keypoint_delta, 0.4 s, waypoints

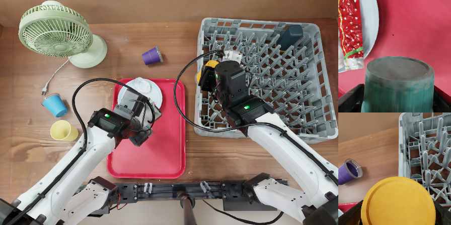R 138 577 325, -11 56 82, 96 26 -5, 57. L -105 673 150, 14 97 18, 67 4 -74, 61. Camera 783, -1 96 30, 100 1 0

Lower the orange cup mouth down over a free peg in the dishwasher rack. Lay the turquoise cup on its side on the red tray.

R549534554583469534576430507 L531512462490502499486504482
